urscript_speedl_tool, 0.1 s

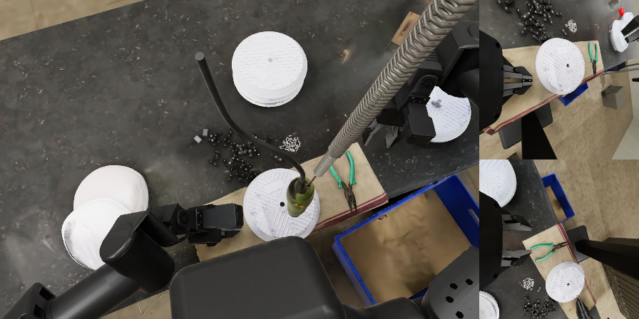R 309 844 288, -12 92 -37, -99 -9 9, 45. L -17 930 102, 59 81 4, 6 1 -100, 7. Camera 953, 0 96 27, 100 0 0

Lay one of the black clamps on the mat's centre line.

speedl(in_tool([0.000, 0.000, 0.000, 0.00, 0.00, 0.00]), a=5) # right
rq_move(147) # right
speedl(in_tool([0.000, 0.000, 0.000, 0.02, -0.03, 0.00]), a=5) # left
rq_move(202) # left
